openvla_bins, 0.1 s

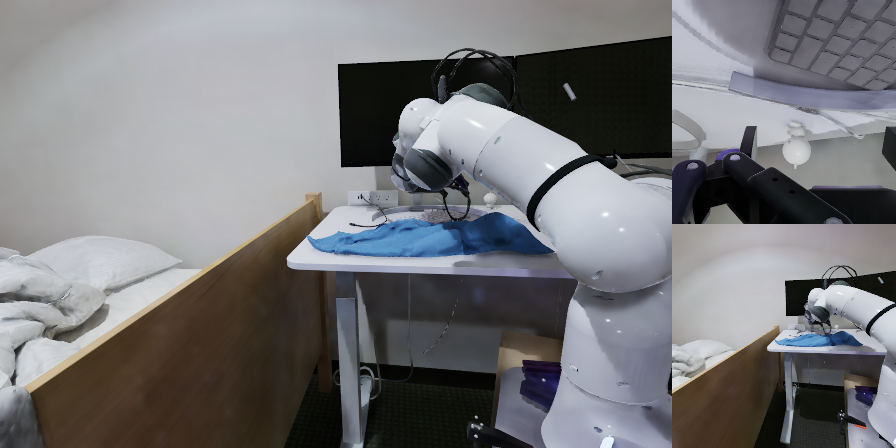R 442 -103 1249, 69 54 47, -54 -5 84, 88. Camera 300, -5 -97 -24

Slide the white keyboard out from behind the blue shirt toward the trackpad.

125 132 134 127 128 128 255
